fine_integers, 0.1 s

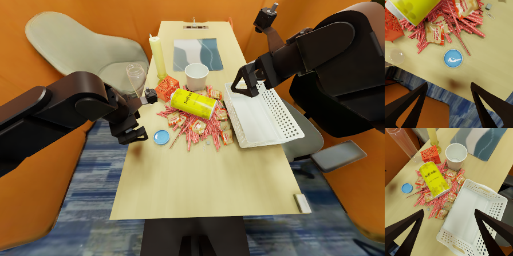R 496 -135 226, 47 33 -82, 57 -82 0, 99. L 424 180 110, 16 -21 -97, -90 -44 -5, 84. Base. Camera 221 24 443, 51 -2 -86, -2 -100 1
49638,-13514,22609,-27076,-8491,-8472,9900,42447,17964,10993,25550,-16136,3749,8425,0,0,0

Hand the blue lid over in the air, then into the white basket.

49640,-13498,22621,-27065,-8479,-8491,9900,43077,16827,9730,25299,-17258,2818,8488,14,-3,-9
